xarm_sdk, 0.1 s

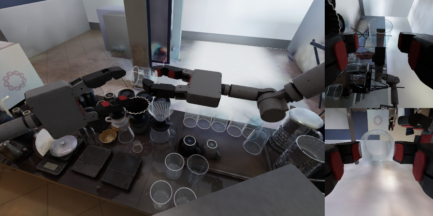R 682 -137 360, 56 83 -1, -83 56 0, 59. L 664 -27 352, 36 -93 0, -1 0 100, 106. Base. Head -18 42. Camera 133 -18 702, 70 -23 -68, -31 -95 0
right.set_servo_cartesian([682.3, -137.2, 360.3, -162.8, 89.4, -107.1])
right.set_gripper_position(477)
left.set_servo_cartesian([663.6, -27.5, 352.2, 90.1, -0.4, 20.8])
left.set_gripper_position(850)
base.move(0.0, 0.0, 0.0)
head.move(-17.9, 42.0)

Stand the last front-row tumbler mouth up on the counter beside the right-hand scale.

right.set_servo_cartesian([684.0, -135.2, 359.0, -178.1, 89.4, -122.5])
right.set_gripper_position(387)
left.set_servo_cartesian([663.5, -27.5, 352.3, 90.1, -0.4, 20.8])
left.set_gripper_position(849)
head.move(-17.9, 41.8)
